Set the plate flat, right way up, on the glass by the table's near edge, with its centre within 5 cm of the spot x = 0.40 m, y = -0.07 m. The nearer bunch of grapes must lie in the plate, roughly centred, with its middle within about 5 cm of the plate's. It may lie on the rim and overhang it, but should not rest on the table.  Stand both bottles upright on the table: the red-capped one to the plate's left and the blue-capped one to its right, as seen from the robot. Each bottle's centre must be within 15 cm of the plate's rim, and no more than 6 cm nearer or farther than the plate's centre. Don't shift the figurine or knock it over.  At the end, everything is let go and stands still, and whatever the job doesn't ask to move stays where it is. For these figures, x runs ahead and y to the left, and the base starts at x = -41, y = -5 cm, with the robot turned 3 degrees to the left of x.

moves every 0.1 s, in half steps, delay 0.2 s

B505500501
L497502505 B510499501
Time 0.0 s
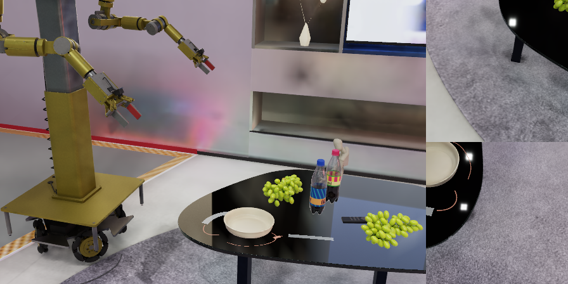C520 R439619620569569477469499405086e304559658 L503617823572567481473502404085e368558867 E500552

L497502505 B515499500
L499502502 B518499500
L499502504 B520499500
L497502505 B520498500
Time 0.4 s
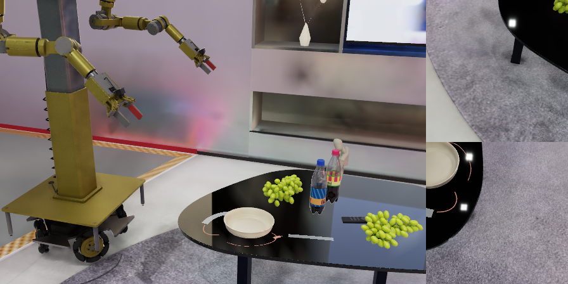C520 R441619619569569477469499405085e306559657 L505617823572567481473502404084e370558867 E500552

B520498500
B520498500
B520498500
B520498500
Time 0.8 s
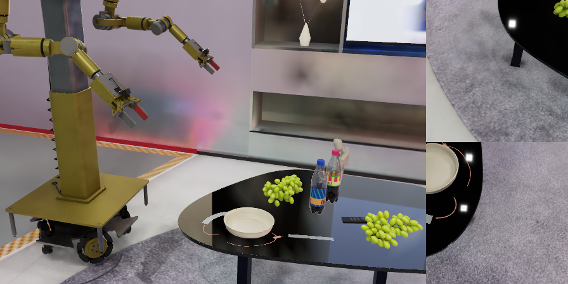C520 R446619617569569477469499405085e311559655 L510617821572567481473501404084e375558865 E500552

B520498500
B519498500
B519498500
B519498500
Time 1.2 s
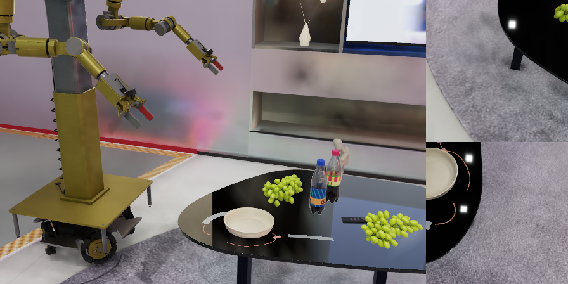C520 R450619616569569477469499405085e316559654 L514617819572567481473502404084e380558863 E500552

B520498500
B520498500
B520498500
B520498500
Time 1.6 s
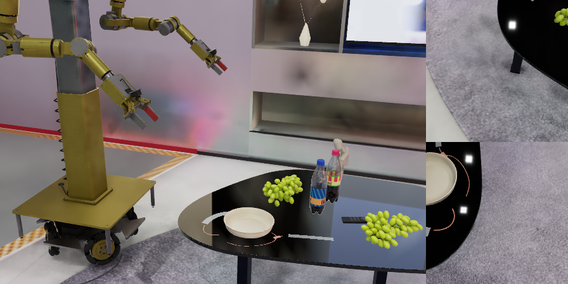C520 R455619614569569477469499405085e320559652 L519617818572567481473502404084e384558862 E500552

B520498500
B520498500
B520498500
B520498500
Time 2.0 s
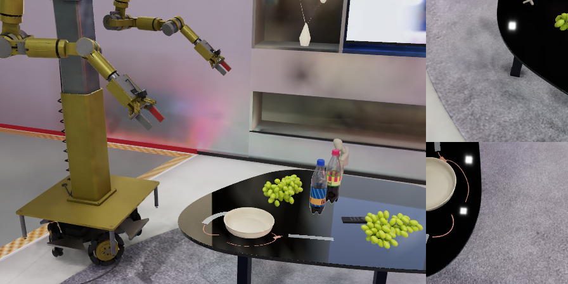C520 R460619612569569477469499405085e325559650 L524617816572567481473502404084e389558860 E500552

B520498500
B519498500
B519498500
B519498500
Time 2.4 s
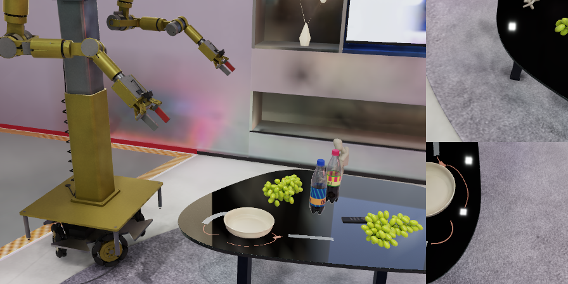C520 R465619610569569477469499405085e330559648 L529617814572567481473502404084e394558858 E500552

B520498500
B520498500
B520498500
B520498500
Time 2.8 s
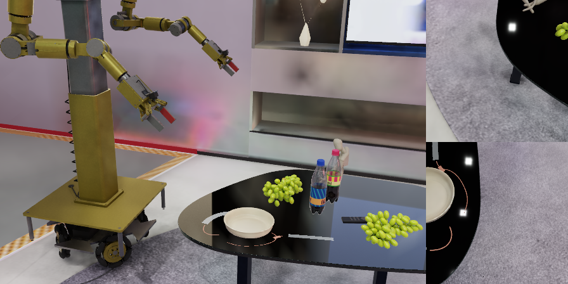C520 R470619609569569477469499405085e335559647 L533617812572567481473502404084e399558856 E500552

B520498500
B520498500
B520498500
B520498500
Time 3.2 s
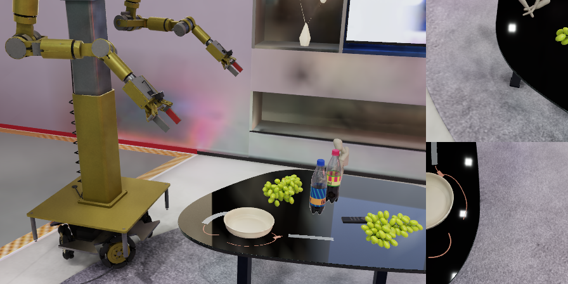C520 R474619607569569477469499405085e339559645 L538617811572567481473502404084e403558855 E500552

B519498500
B519498500
B519498500
B520498500
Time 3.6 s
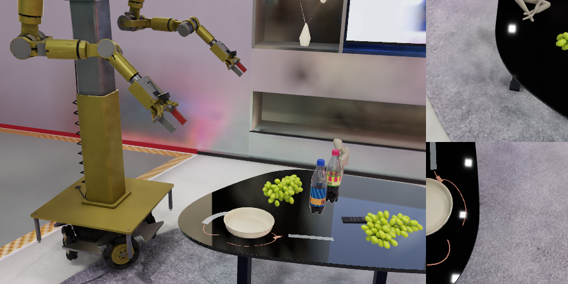C520 R479619605569569477469499405085e344559643 L543617809572567481473502404084e408558853 E500552

B520498500
B520498500
B520498500
B520498500
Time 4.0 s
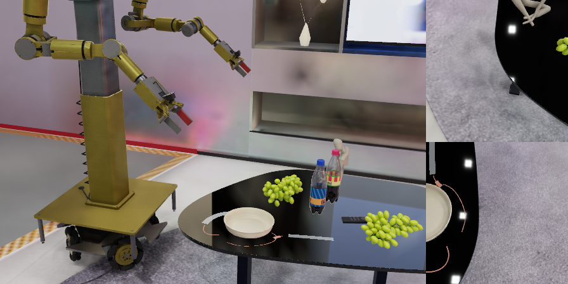C520 R484619603569569477469499405085e349559641 L548617807572567481473502404084e413558851 E500552

B520498500
B520498500
B520497500
B520497500
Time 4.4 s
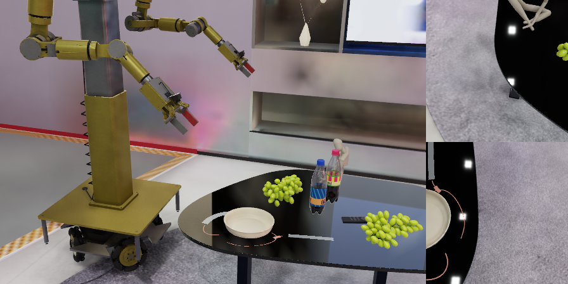C520 R489619602569569477469499405085e354559639 L553617805572567481473502404084e418558849 E500552

B519498500
B519498500
B519498500
B520498500
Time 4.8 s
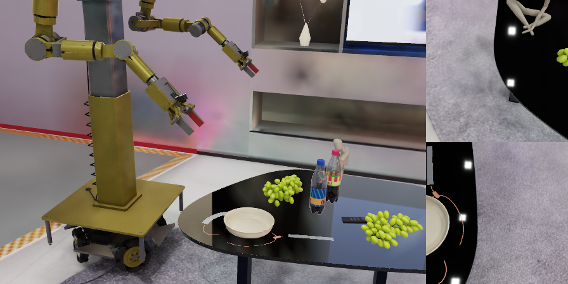C520 R494619600569569477469499405085e359559638 L557617803572567481473502404084e423558847 E500552

B520498500
B520498500
B520498500
B520498500
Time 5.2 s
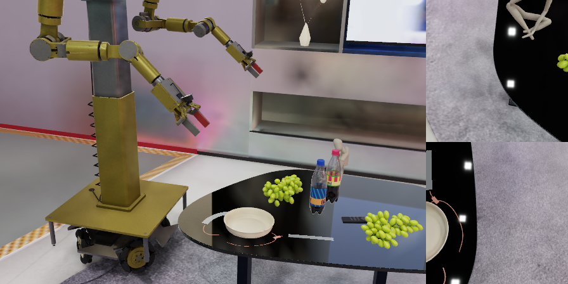C520 R498619598569569477469499405085e363559636 L562617802572567481473502404084e427558846 E500552

B520498500
B520498500
B520498500
B520498500
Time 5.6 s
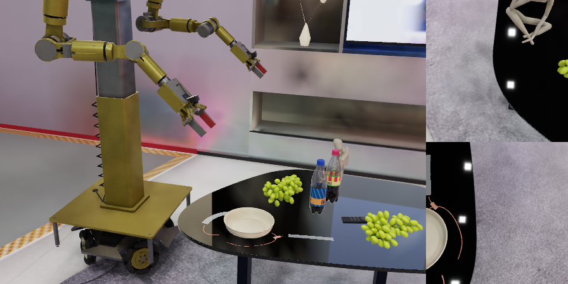C520 R503619596569569477469499405085e368559634 L567617800572567481473502404084e432558844 E500552

B520498500
B519498500
B519498500
B519498500
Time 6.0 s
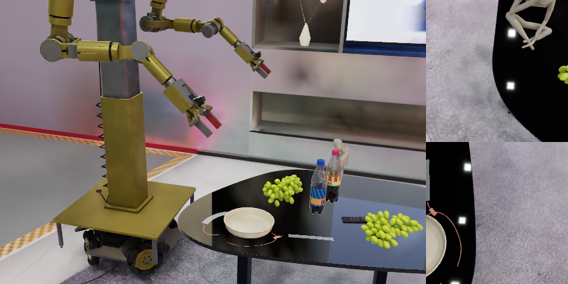C520 R508619594569569477469499405085e373559632 L572617798572567481473502404084e437558842 E500552

B520498500
B520498500
B520498500
B520498500
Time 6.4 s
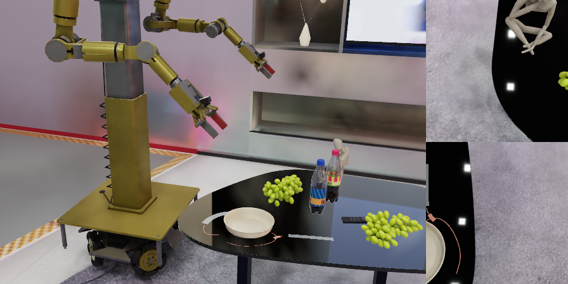C520 R513619593569569477469499405085e378559631 L577617796572567481473502404084e442558840 E500552

B520498500
B520498500
B520498500
B520498500
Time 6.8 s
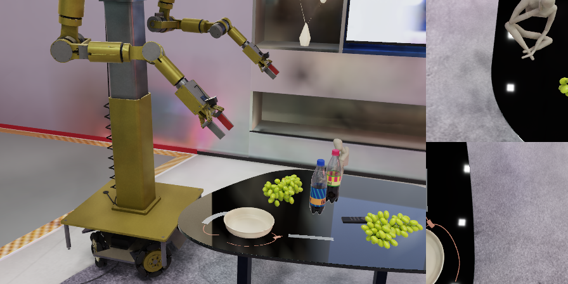C520 R518619591569569477469499405085e383559629 L582617795572567481473502404084e447558838 E500552

B519498500
B519498500
B519498500
B520498500
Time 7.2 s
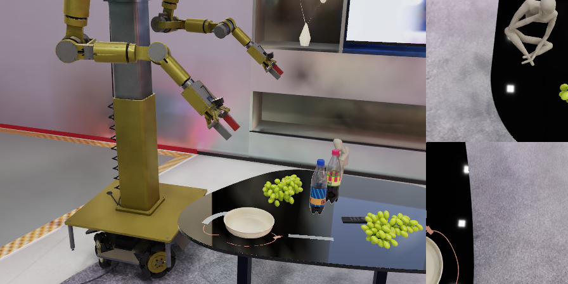C520 R522619589569569477469499405085e388559627 L586617793572567481473502404084e452558837 E500552

B520498500
B520498500
B520498500
B520498500
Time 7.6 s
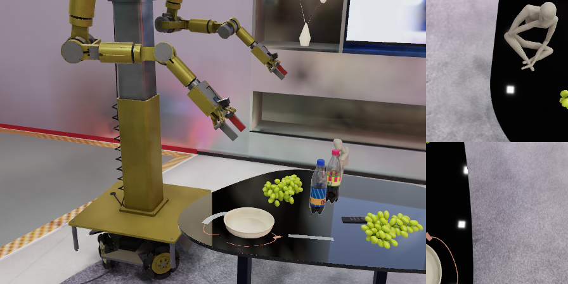C520 R527619587569569477469499405085e392559625 L591617791572567481473502404084e456558835 E500552

B520498500
B520498500
B520498500
B520497500
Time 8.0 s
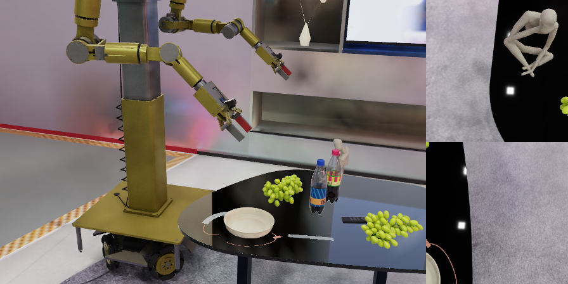C520 R532619586569569477469499405085e397559624 L596617789572567481473502404084e461558833 E500552

B519497500
B519498500
B519498500
B520498500
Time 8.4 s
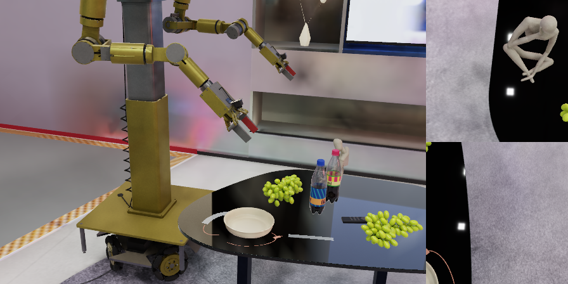C520 R537619584569569477469499405085e402559622 L601617787572567481473502404084e466558831 E500552

B520498500
B520498500
B520498500
B520498500
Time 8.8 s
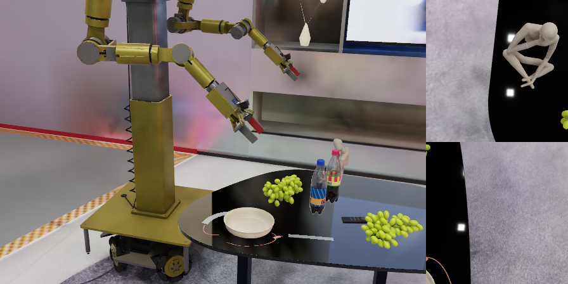C520 R542619582569569477469499405085e407559620 L605617786572567481473502404084e471558830 E500552

B520498500
B520498500
B520498500
B520498500
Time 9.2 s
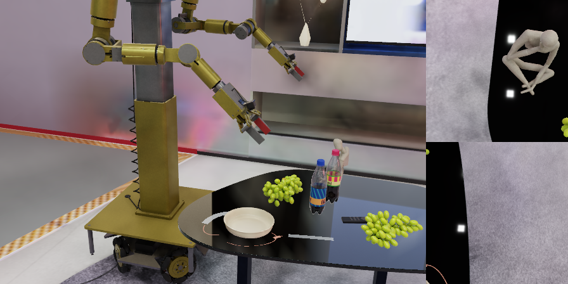C520 R546619580569569477469499405085e411559618 L610617784572567481473502404084e475558828 E500552

B519498500
B519498500
B519498500
B520498500
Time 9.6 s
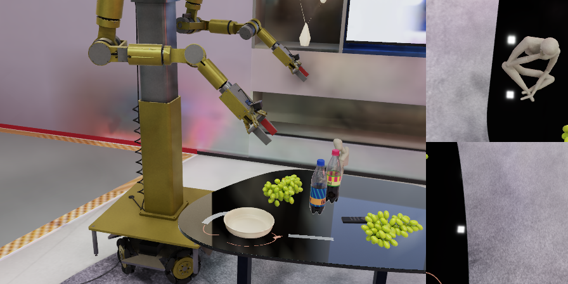C520 R551619578569569477469499405085e416559616 L615617782572567481473502404084e480558826 E500552

B520498500
B520498500
B520498500
B515498500
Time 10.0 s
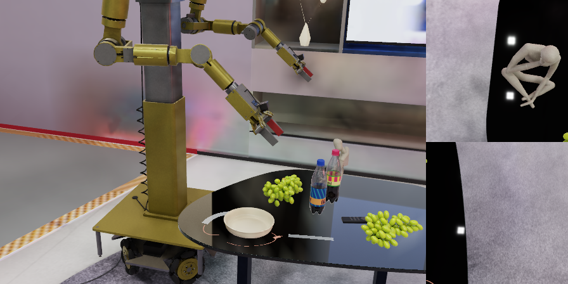C520 R556619577569569477469499405085e421559615 L620617780572567481473502404084e485558824 E500552

B510498500
B505499500
hold
hold
